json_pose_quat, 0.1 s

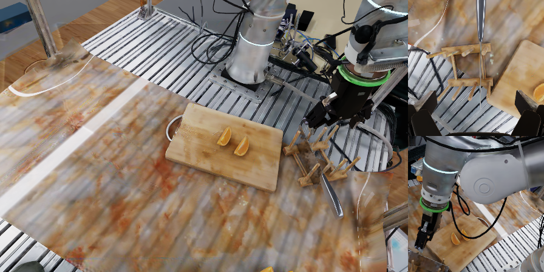R 307 321 207, -10 14 -99, 60 -78 -17, 95. Camera 853 200 693, -57 -22 -79, -49 86 12
{"arm": {"position": [0.307, 0.321, 0.207], "rotation": [0.082, -0.943, -0.322, 0.025], "gripper": 0.095}}

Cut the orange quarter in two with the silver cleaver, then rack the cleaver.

{"done": true}
